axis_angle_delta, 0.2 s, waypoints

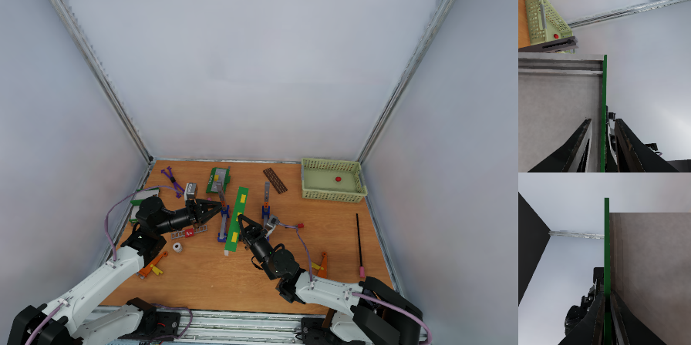R 259 3 290, 76 61 22, 18 13 -97, 5. L 287 73 304, 40 -91 -5, -18 -13 98, 22. Camera -51 -64 895, 63 2 -77, 3 -100 0

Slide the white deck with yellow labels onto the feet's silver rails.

right position: 3.1 1.0 3.2; rotation: -0.63 -0.73 -0.26 8.6; gripper: 0.0
left position: 0.6 2.0 -3.3; rotation: 0.94 0.26 0.22 6.8; gripper: 6.1
